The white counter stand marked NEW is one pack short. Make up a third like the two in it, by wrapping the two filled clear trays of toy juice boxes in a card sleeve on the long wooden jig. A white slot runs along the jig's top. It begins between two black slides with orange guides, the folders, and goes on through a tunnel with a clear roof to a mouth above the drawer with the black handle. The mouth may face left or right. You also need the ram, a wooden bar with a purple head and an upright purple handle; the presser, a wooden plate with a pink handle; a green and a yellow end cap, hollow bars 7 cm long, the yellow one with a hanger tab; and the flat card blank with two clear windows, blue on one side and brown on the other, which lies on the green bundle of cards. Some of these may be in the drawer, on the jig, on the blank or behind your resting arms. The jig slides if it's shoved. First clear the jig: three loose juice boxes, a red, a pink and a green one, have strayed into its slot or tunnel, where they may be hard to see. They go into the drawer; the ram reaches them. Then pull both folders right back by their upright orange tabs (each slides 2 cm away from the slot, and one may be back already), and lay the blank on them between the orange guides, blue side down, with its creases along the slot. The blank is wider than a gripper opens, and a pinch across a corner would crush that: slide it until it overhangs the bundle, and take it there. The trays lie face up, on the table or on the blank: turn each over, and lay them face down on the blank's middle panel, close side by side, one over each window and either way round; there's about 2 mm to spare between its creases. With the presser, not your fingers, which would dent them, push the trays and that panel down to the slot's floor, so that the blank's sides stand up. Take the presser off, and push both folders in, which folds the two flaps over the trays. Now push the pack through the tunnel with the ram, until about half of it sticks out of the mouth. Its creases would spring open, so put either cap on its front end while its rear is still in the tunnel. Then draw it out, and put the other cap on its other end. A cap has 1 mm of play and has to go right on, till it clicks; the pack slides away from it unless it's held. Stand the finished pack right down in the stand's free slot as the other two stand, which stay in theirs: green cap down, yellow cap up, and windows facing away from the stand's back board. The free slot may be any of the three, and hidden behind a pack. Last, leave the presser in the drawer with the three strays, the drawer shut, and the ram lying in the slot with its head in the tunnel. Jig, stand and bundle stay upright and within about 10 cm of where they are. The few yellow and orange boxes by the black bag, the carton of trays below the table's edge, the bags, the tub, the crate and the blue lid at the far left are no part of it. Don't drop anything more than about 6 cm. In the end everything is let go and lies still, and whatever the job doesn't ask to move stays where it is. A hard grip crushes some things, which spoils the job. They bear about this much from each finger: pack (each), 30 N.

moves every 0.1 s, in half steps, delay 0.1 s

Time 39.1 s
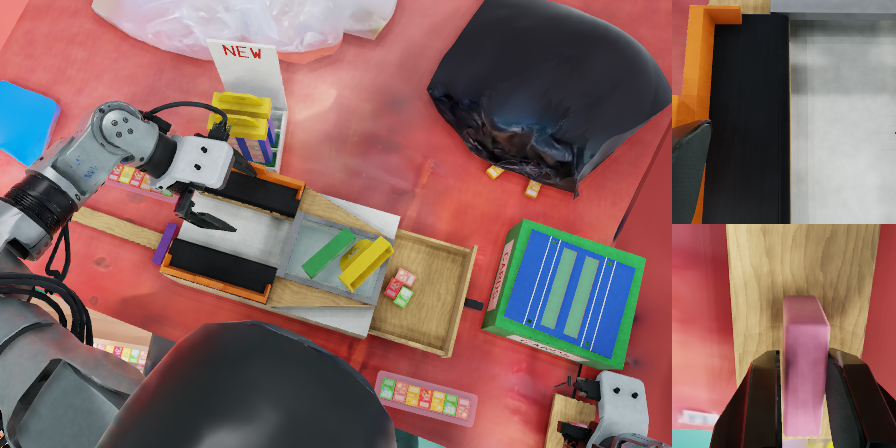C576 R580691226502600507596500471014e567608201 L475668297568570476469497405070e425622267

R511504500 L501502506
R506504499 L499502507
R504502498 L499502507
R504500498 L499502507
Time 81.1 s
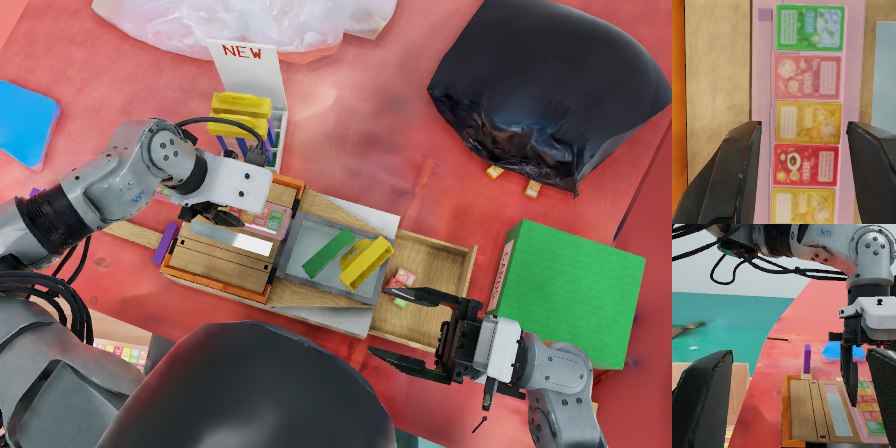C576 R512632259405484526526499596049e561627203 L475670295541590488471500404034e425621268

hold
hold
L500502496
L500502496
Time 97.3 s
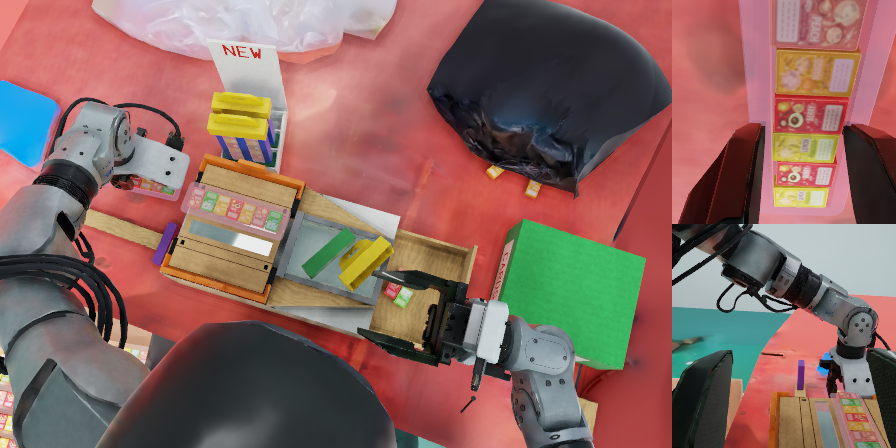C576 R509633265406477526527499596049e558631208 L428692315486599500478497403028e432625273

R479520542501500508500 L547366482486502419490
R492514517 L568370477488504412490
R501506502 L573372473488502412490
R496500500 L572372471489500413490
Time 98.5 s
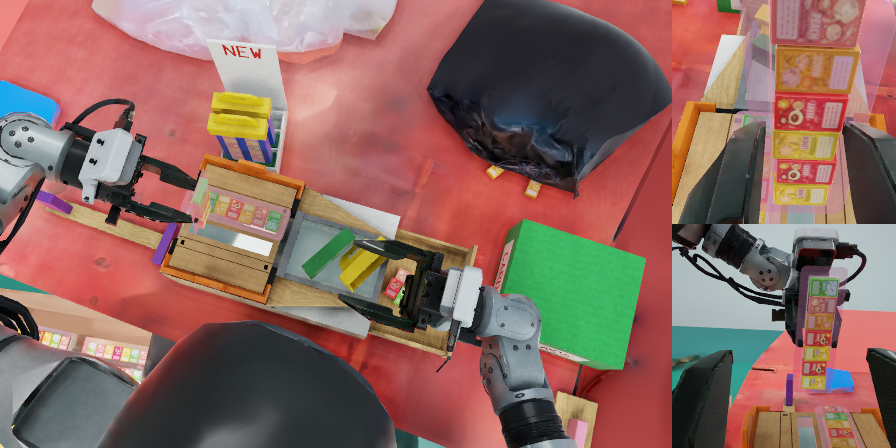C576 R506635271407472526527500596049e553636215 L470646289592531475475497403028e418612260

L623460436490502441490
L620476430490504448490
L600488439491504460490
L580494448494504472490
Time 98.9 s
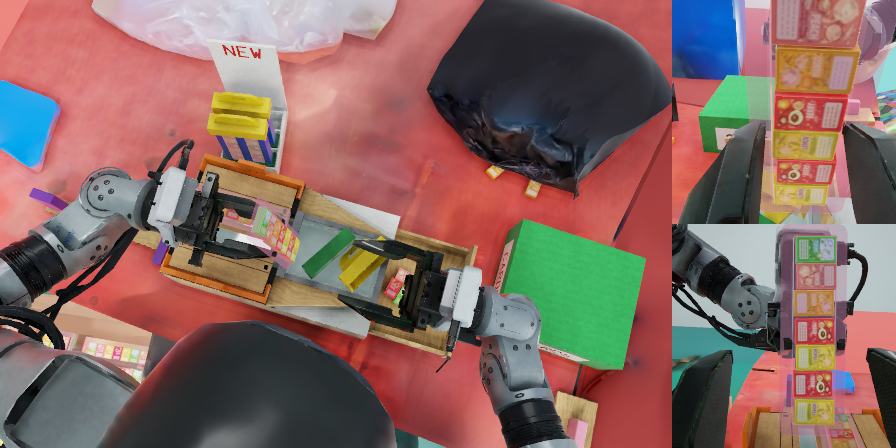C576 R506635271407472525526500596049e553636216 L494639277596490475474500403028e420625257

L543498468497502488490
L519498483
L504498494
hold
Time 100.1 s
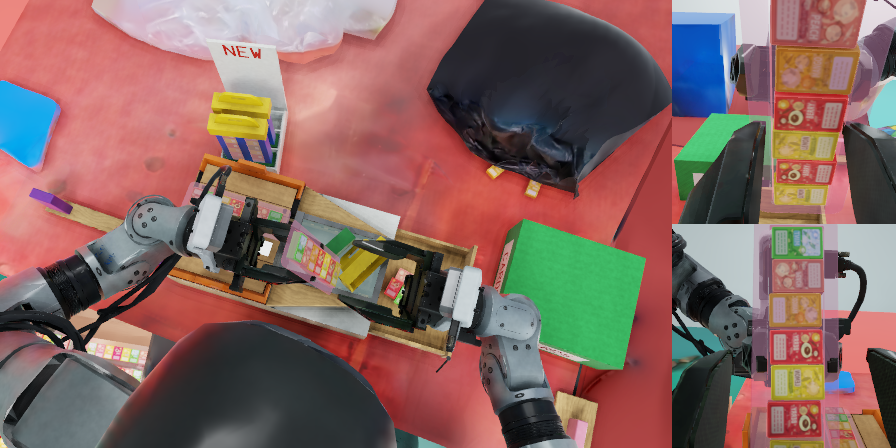C576 R505635271407472525526500596049e553636216 L499639273595484474474499404028e423631255

R492498501
R483496505
R475492507
R473494507
R475494507
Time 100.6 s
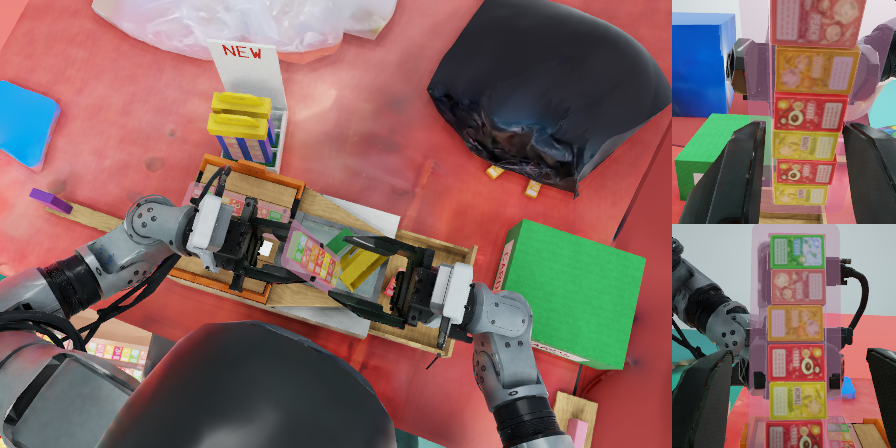C576 R502634272408471525527499596049e552636216 L499639273595484474474500403028e423631255

R481496506
R485498505
R485498505
R485496505
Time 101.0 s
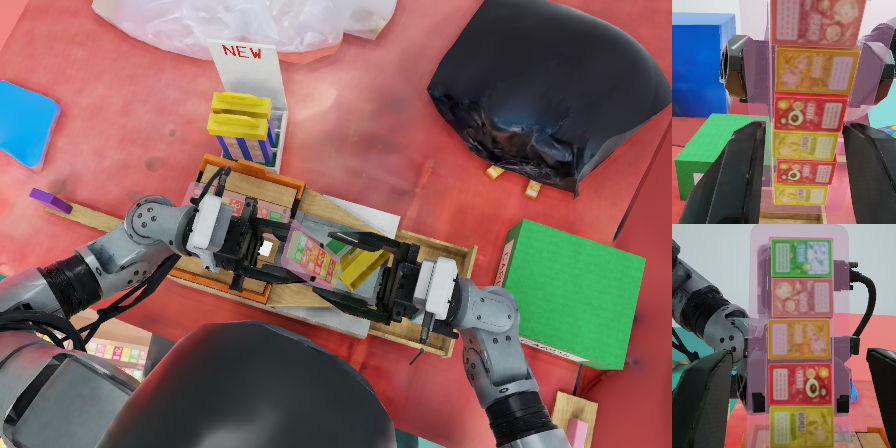C576 R499633273408472525526499596049e551636217 L499639273595484474474500403028e423631255

R488498503
R490498502498500501500
R488498503
R492498501498500501492
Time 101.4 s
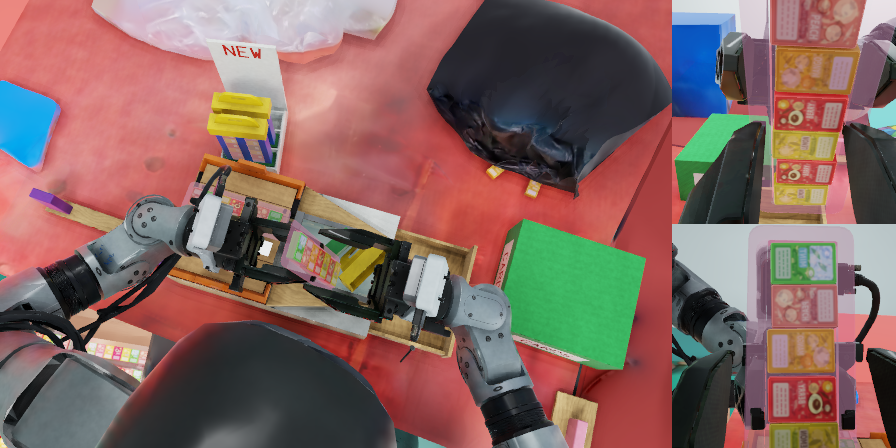C576 R497632274408471525526500596049e551636218 L499639273595484474474500403028e423631255

R496500502498500501492
R498502501498500501484
R500502500500500500484
R501502502499500498484
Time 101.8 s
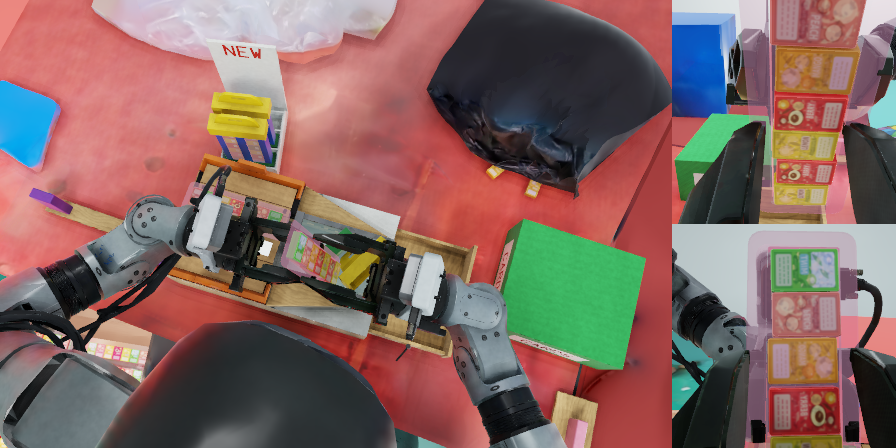C576 R496632274408471525526500596029e551636218 L499639273595484474474500404028e423631255

R501502502499500498484
R501502502500500500492
R500502500498500501492
R501502502498502501492
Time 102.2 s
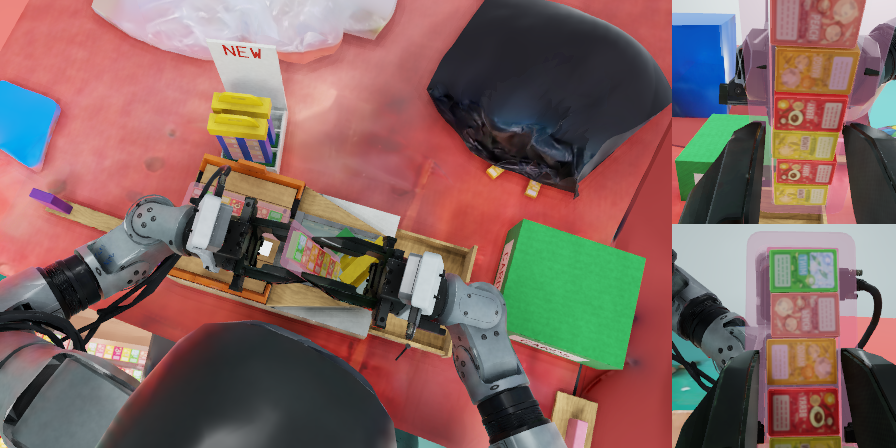C576 R496632274408471525526500597029e551636218 L499639273595484474474500403028e423631255

hold
hold
hold
L502500499500500500522
L500500500499500498522
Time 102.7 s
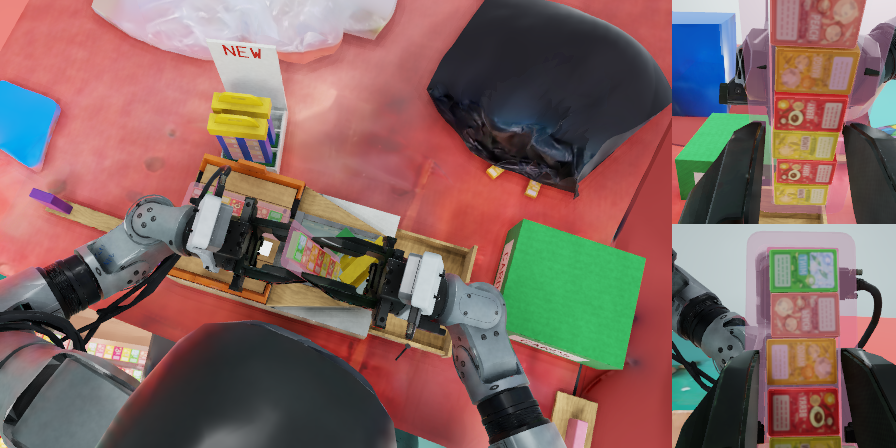C576 R496633274408471526527501596029e551637218 L499639273595484474474500403035e423631255

L500500500501500497514
hold
hold
hold
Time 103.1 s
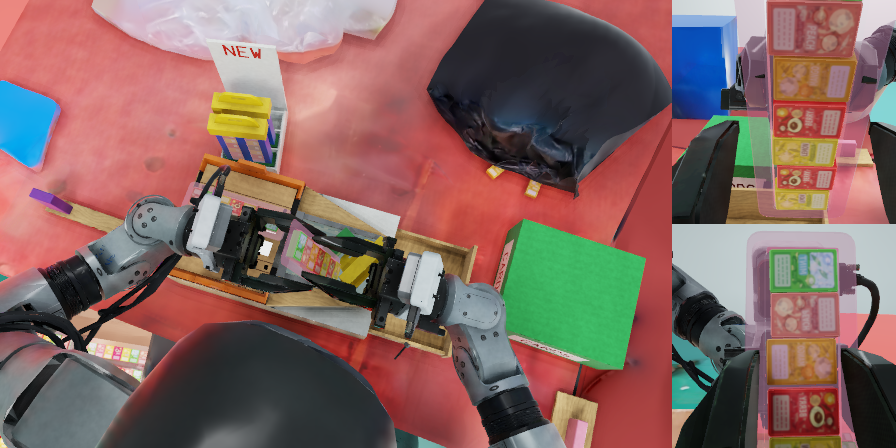C576 R496633274408471526527501596029e551637218 L499639273595484475474500403049e423631255

hold
L475504507
L450510515499500503500
L417516545497482512500
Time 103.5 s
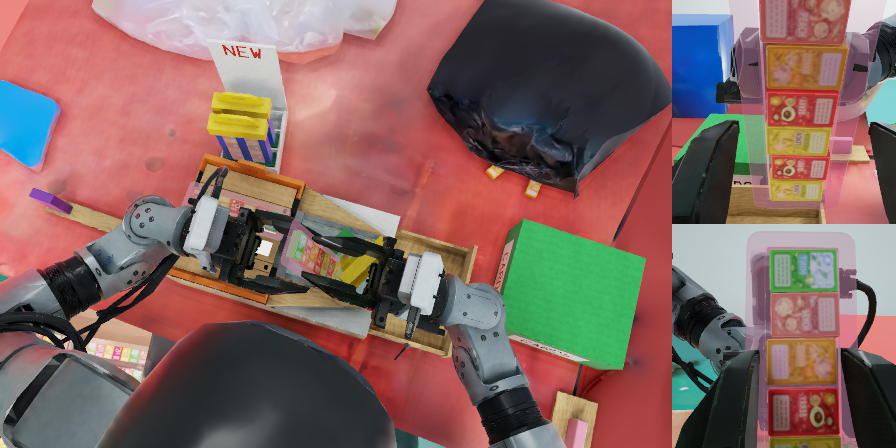C576 R496632274408471526527501596029e551637218 L497640273595484473473500404049e422630255

L398520566499466522500
R503504501499500492490 L389522581500454530492
R505506502495500485490 L390520589501450532492
R473524514489500464490 L390520594501448532484
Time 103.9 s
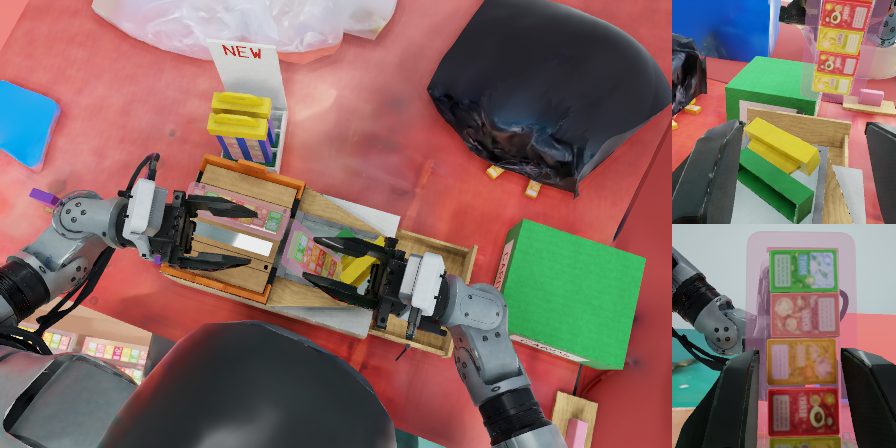C576 R497633274407475526527500596029e552635220 L477646284600503495495494400042e416621251

R438536527486500447490 L388522594501446532487
R418550531481500436490 L387522595502446534493
R420560532479502433490 L385524591500448535500
R426566530477502432490 L401520578498454531500
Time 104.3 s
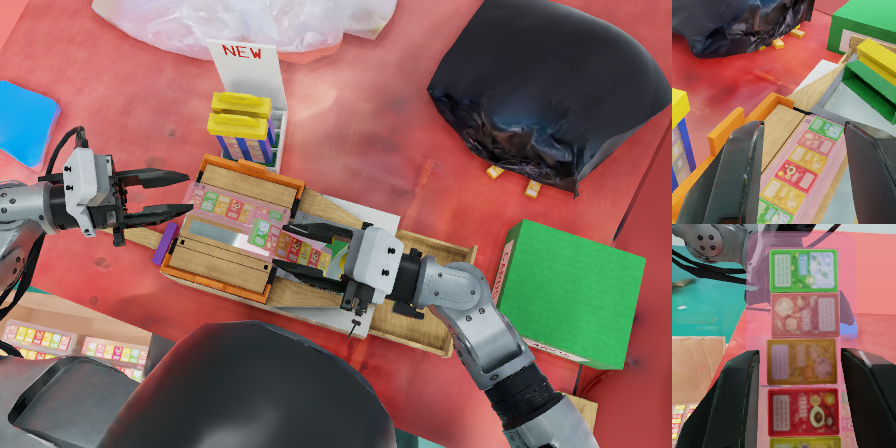C576 R487638279404505527527499596029e553630226 L460650297595521521523495403030e414615249

R432570530477504432490 L415518565499462527500
R442574527479504431490 L450508539500476515500e499500498
R450576526479506431490 L473502523501488506500e500506496
R462582528479508431490 L489498509
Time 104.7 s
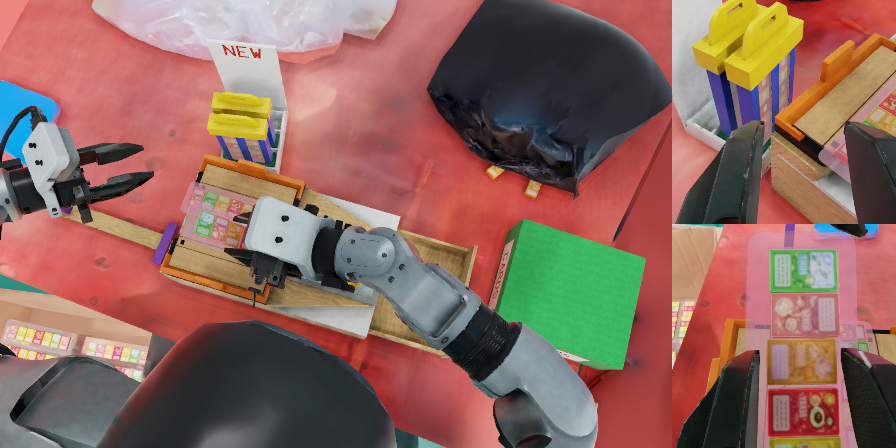C576 R472650284417550523525499597029e544622243 L448654307586533539542499409030e414614250

R470582531479510431490 L492498506
R482572530481512441490 L493500503
R494560527485512450490 L493500503
R506536519492510471490 L494498502
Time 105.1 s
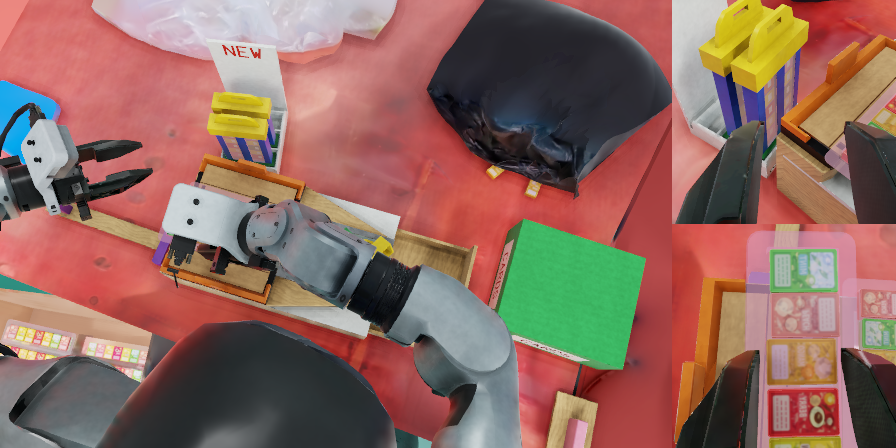C576 R464661286440578517526500596029e528616253 L448653307586533539542499409030e414614249

R513518516496508486490 L496500502
R510504509
R506500508
R503498507
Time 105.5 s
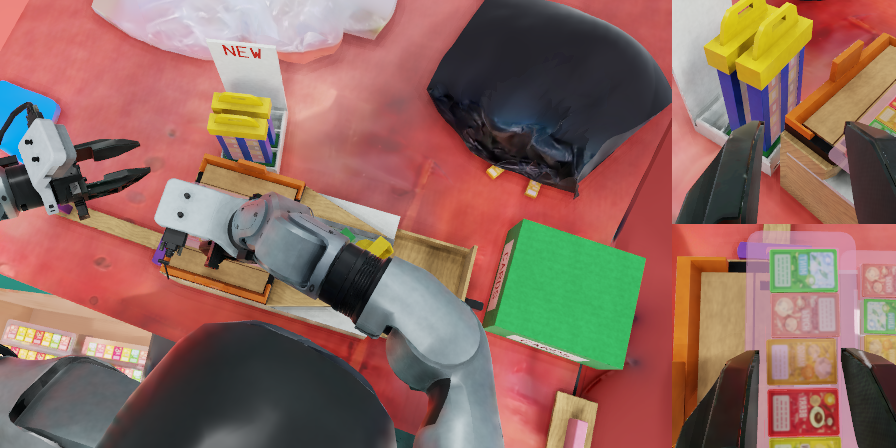C576 R465664287444581516529501596029e523615253 L447653307585534540542499409030e414614249

R503498507
R502498506
R499496503
R499496503
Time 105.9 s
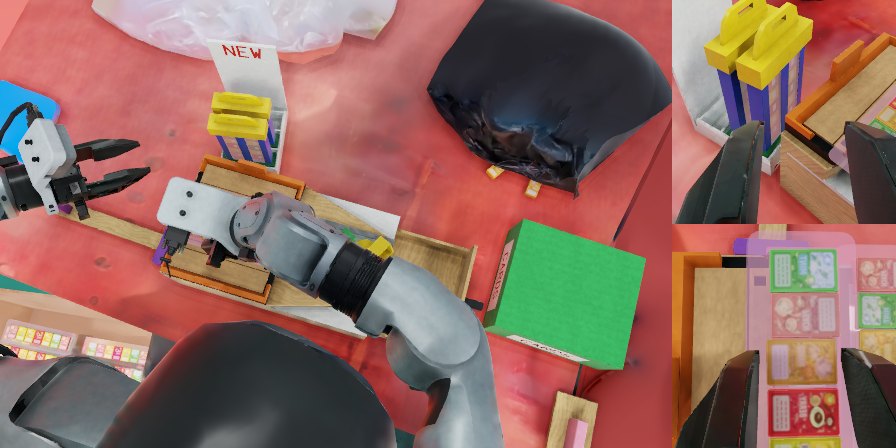C576 R465664287445582517529501596029e523615254 L447653307585534540542499409030e414614249

R499496503
hold
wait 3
R498508501
R496514500501500497490
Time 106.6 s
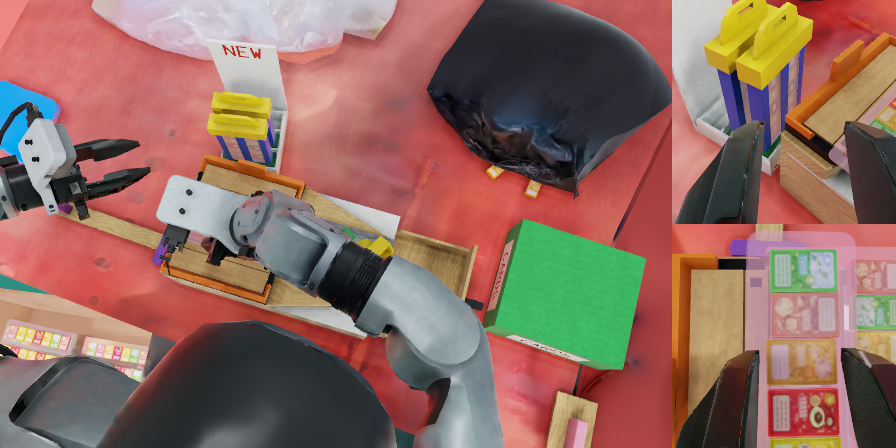C576 R465664288445582517530500595029e523615254 L447653307585534540542499409030e414614249

R494522501
R495526498
R498524501
R497522499
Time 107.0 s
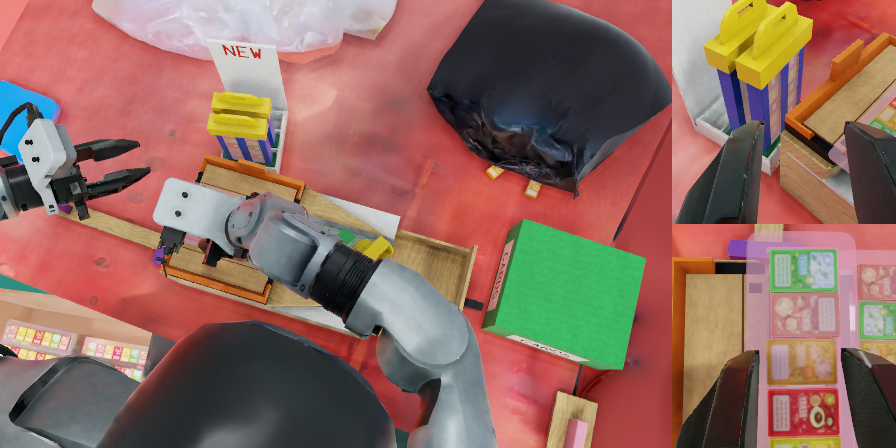C576 R464666288446582518530499595029e521616253 L447653307585534540542499409030e414614249

R499516498
R498516496
R498516496
R500516496
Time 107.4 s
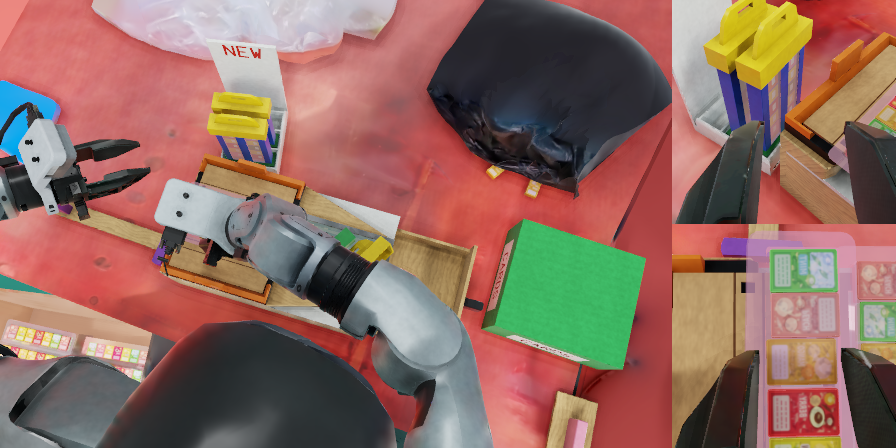C576 R464669289446582518530499595029e520616253 L447653307585534540542499409030e414614249

R500514496
R502512495
R500508496
R500506496497498499514
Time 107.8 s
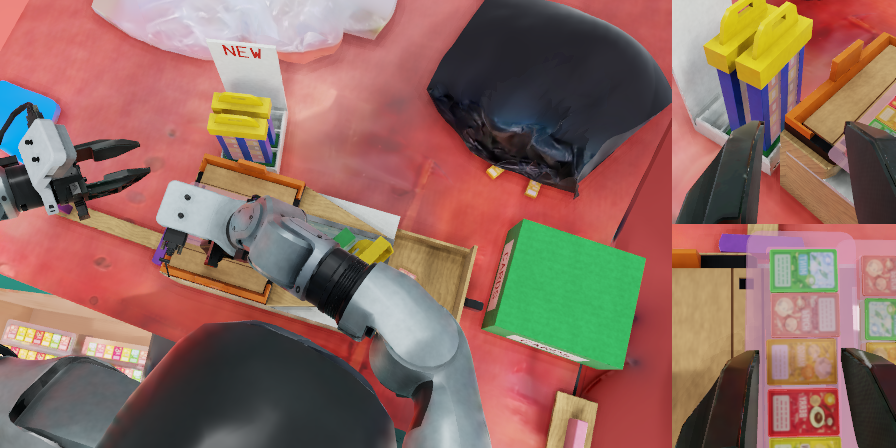C576 R464670289446582518530499595029e520617253 L447653307585534540542499409030e414614249

R500506496497498499506
R501506497
R502504499
hold
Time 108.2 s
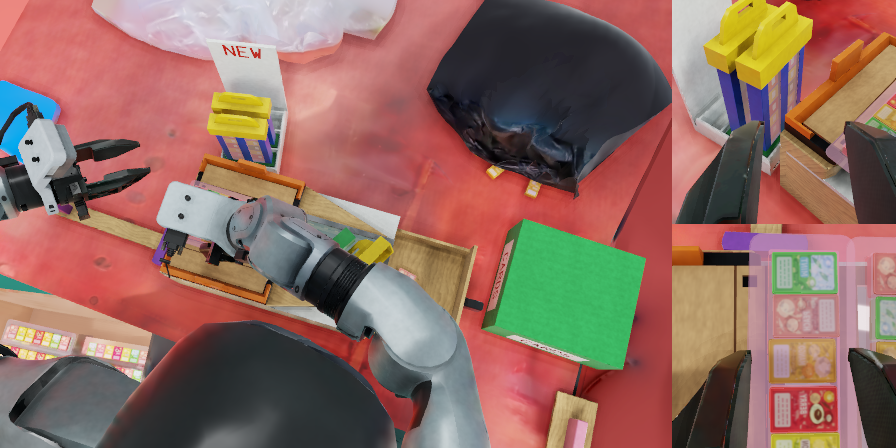C576 R464670288446582517530499595035e519617253 L447653307585534540542499409030e414614249

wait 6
R500492500
R502484499
R500478500
R500474500
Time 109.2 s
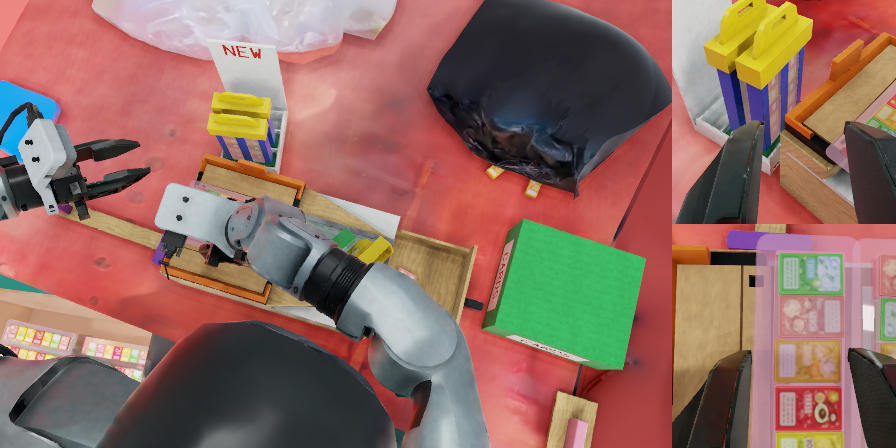C576 R463669288446583517528499596035e519616253 L447653307585534540542499409030e414614249

R509484505498502496540
R517490508498502494540
R523496512497502493532
R525498513497502493513
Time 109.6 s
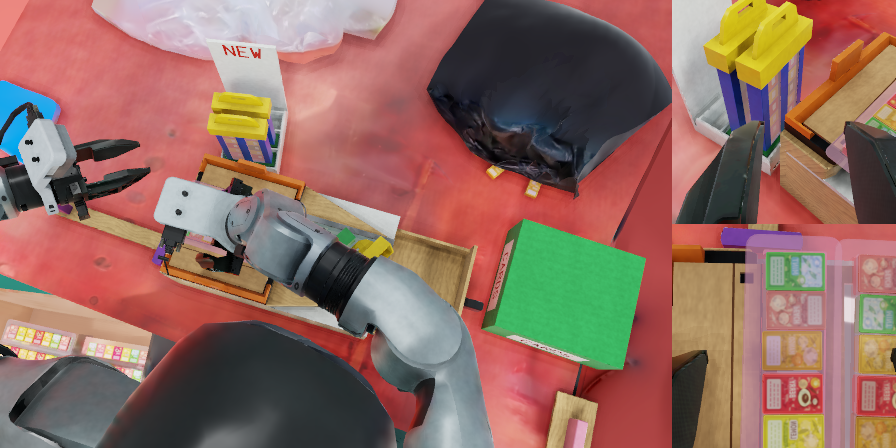C576 R465667289448584517528499596072e520614254 L447653307585534540542499409030e414614249

R529500516497502493505
R529500516497502493500
R521502513
R513506510
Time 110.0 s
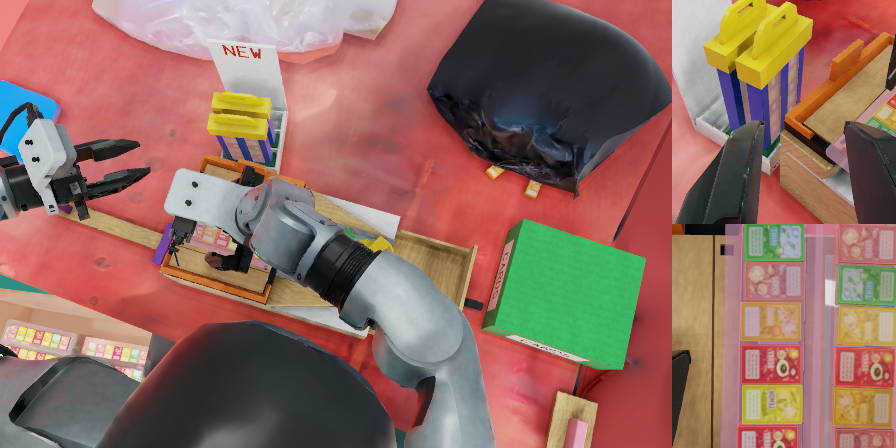C576 R468667290451586514529500596081e520613254 L447653307585534540542499409030e414614249

R507512506
R506516504
R503514501
R503512501
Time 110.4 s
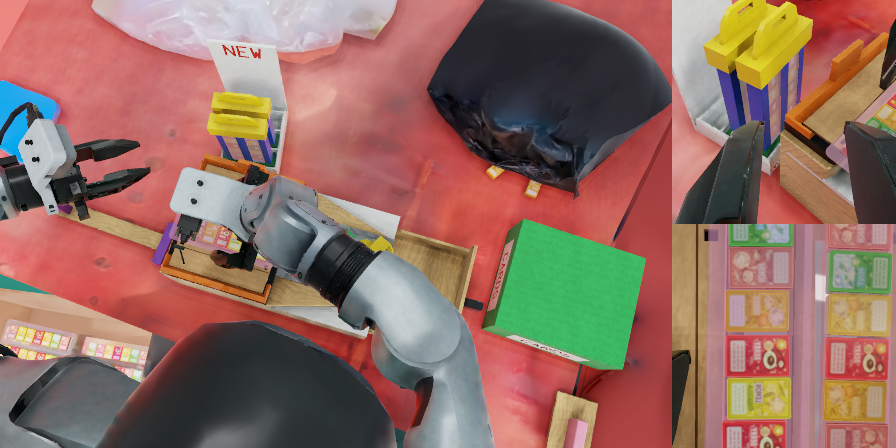C576 R469669291452586515529500596081e519613254 L447653307585534540542499409030e414614249

R503512501
R503508501499500498495
R503504501499500498495
R503502503500502500494
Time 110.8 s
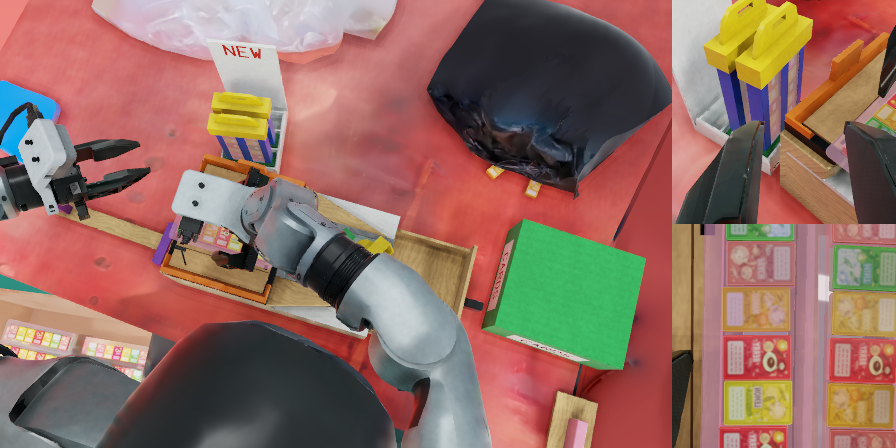C576 R469670291452587514529500596078e519614254 L447653307585534540542499409030e414614249

R503500503502502499494
R503500503502500499494
R503500501500500500494
R503500501500502500494
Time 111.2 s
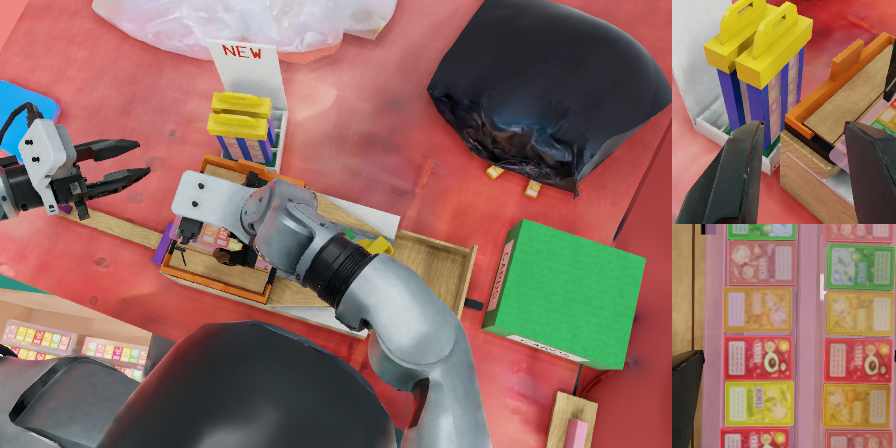C576 R469670291452587515529500596069e519614254 L447653307585534540542499409030e414614249

R503500503500502500494
R502500499500500500494
R500500500500500500494
R499500498500500500494
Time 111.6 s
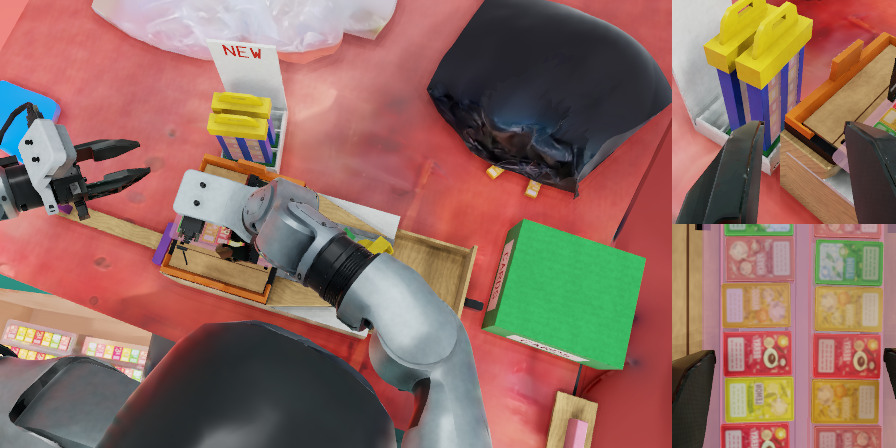C576 R470670291453587515529500596061e519614254 L447653307585534540542499409030e414614249

R499500498500500500494
R499500498500500500494
R499500498500500500495
R500500500500500500495
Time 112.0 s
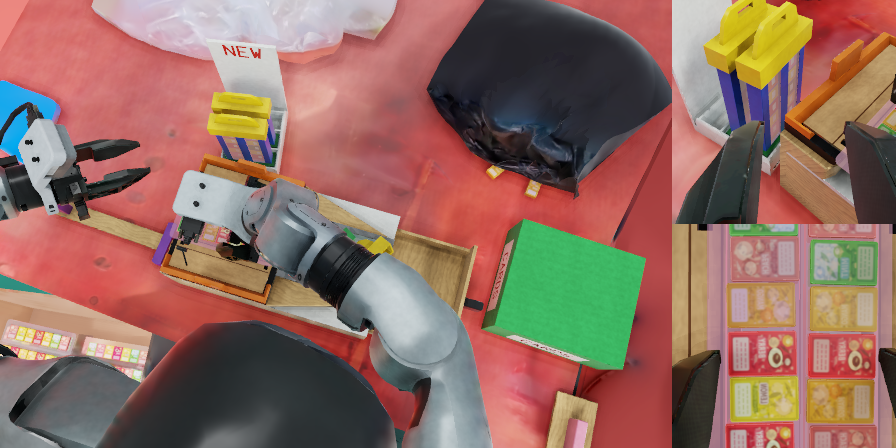C576 R470670291453587515529499596058e519614254 L447653307585534540542499409030e414614249

R502500499500500500507
R504500498
R506500498
R506500498
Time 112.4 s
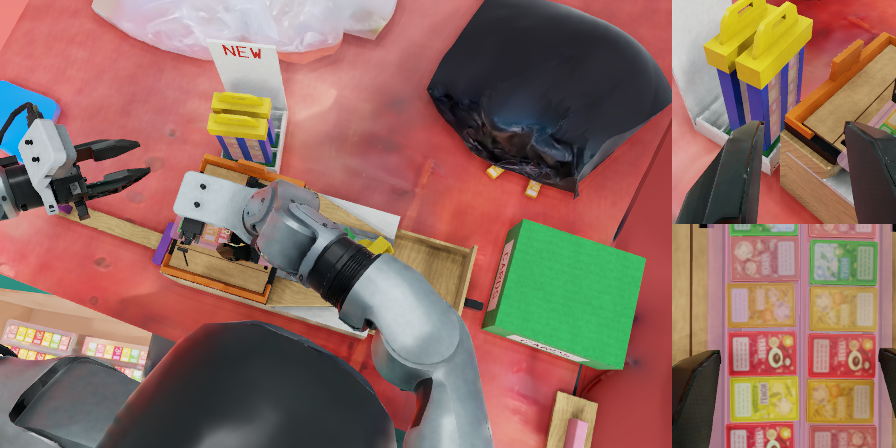C576 R470670291452587515529499596058e520614254 L447653307585534540542499409030e414614249

R506500498
R506500498
hold
hold
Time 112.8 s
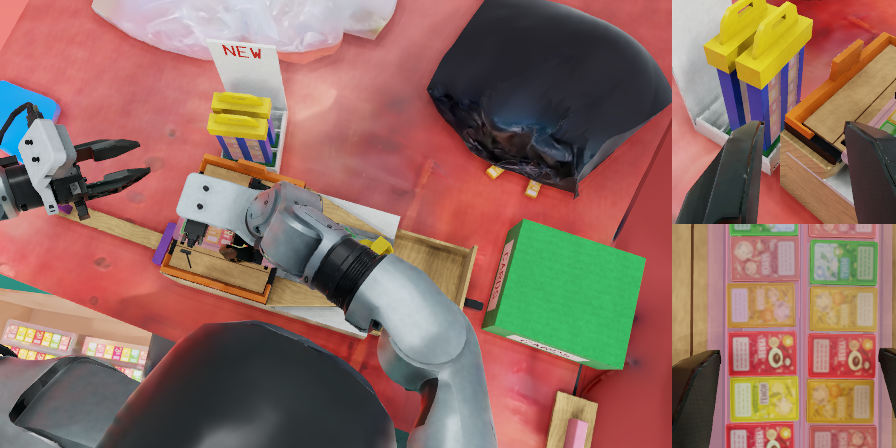C576 R471670291453587515528499596058e521615254 L447653307585534540542499409030e414614249

R502502499498502501514
R500502500498502501514
R498500501500500500508
hold
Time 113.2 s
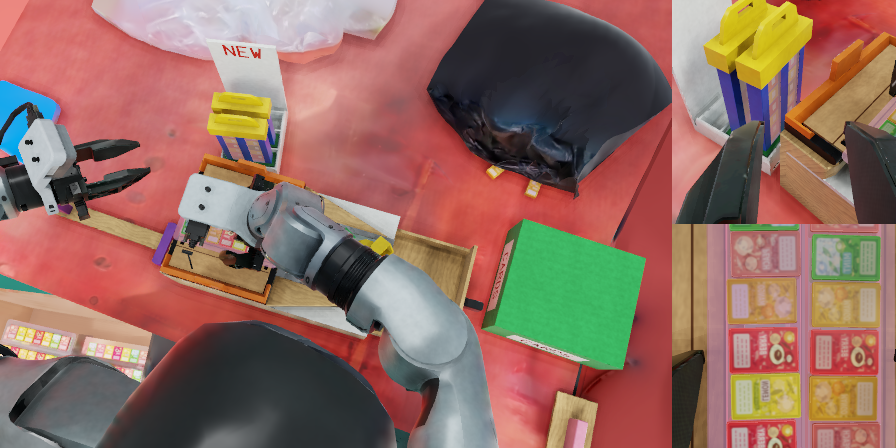C576 R471671290453587515529499596071e521615253 L447653307585534540542499409030e414614249

hold
hold
hold
hold
hold
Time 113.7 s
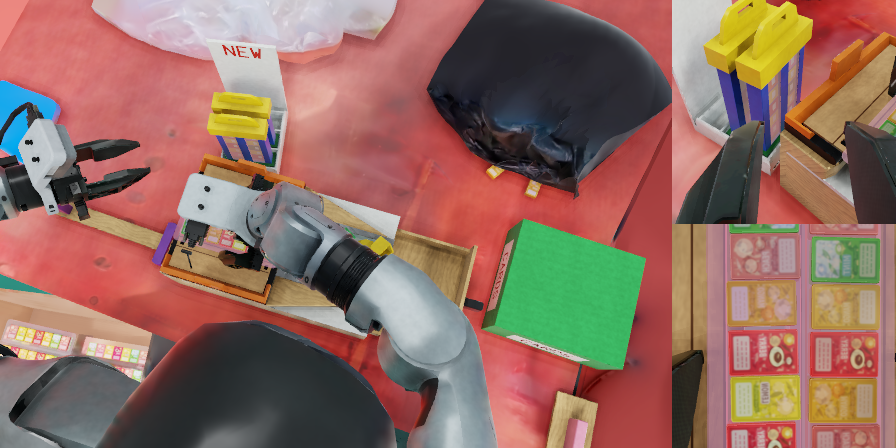C576 R471671290453587515529499596071e522614254 L447653307585534540542499409030e414614249

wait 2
R511474500
R521450498498502501500
R553434492497512503500
R578434490498522505500
R606450487502532504492
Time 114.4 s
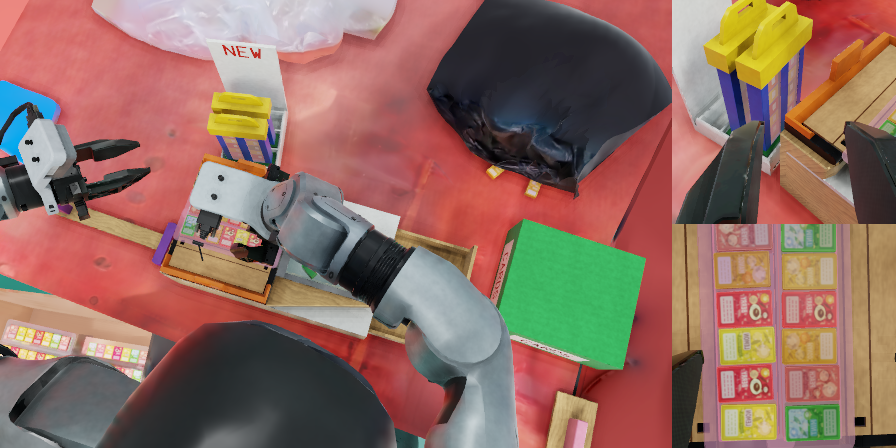C576 R479663291454587518534498594071e529611254 L447653307585534540542499409030e414614249

R611468480502538506492
R616482471504542505484
R615484468506542504484
R617488462506544504484
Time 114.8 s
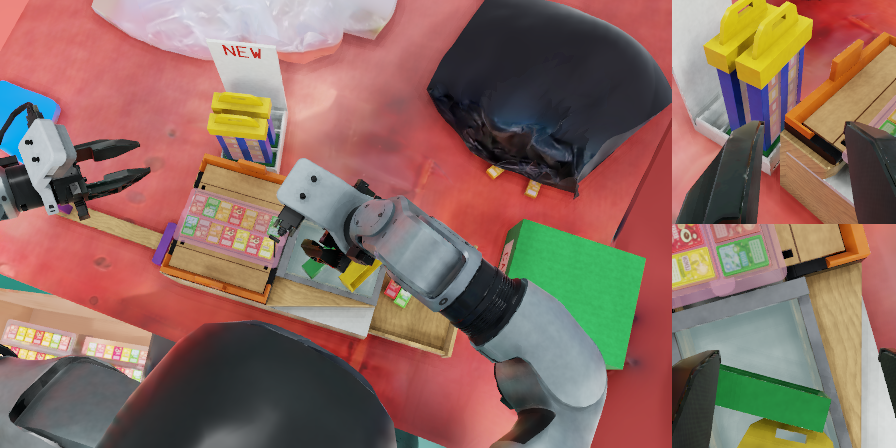C576 R504659288461586532560498580051e549614244 L447653307585534540542499409030e414614249

R616490461506544504484
R617492458508546503488
R617492458508546503494
R613498449508546503500
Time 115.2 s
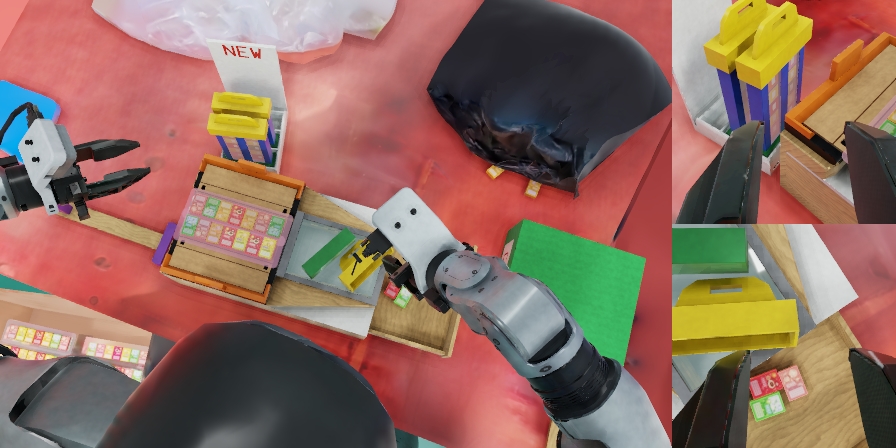C576 R524659281470585543579497561035e560617229 L447653307585534540542499409030e414614249

R607504445511544504500
R595514433511542504500
R589518429512542502500
R584520427513542501500
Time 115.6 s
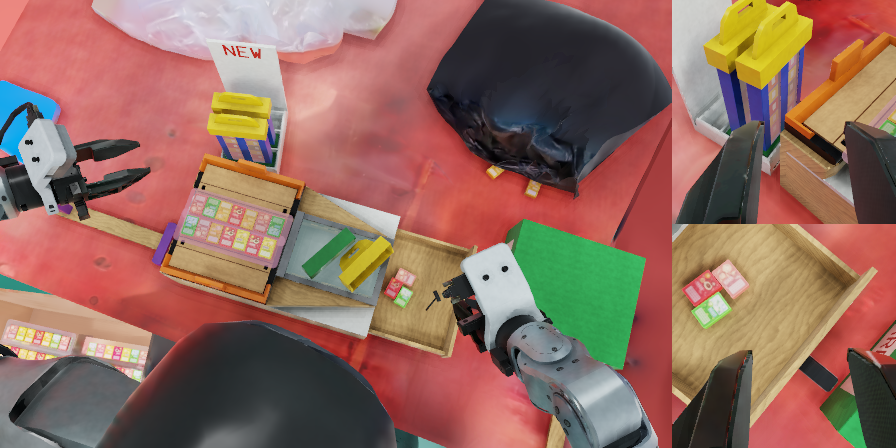C576 R544664267483585550594499535034e566616207 L447653307585534540542499409030e414614249

R584518428515540500500
R588518431514540498500
R591518432514540496500
R591524428514540496500
